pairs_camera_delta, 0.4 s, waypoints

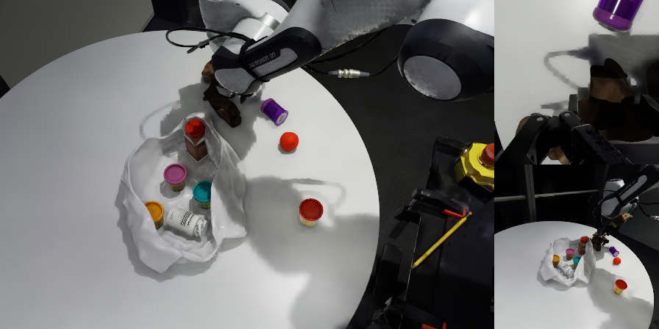R -21 -200 1135, 8 32 94, -43 87 -26, 60. Camera 972, 0 -49 -87

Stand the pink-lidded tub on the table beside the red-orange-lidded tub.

position x=-2 y=-5 z=-15 rotation rx=+0.2 ry=-0.3 rz=+0.1 grip=-1
